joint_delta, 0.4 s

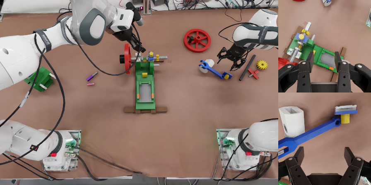R joints -4 4 7 -136 12 125 33, 428 -464 128, -26 17 -95, -61 -80 2, 78. L joints -20 -3 -22 -116 -34 131 39, 407 35 379, -1 -53 -85, -89 -38 25, 43. Camera -47 30 1042, 33 2 -94, -1 -100 -3

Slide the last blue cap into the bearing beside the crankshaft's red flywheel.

R471560475537495496414499 L495528502539449469622501
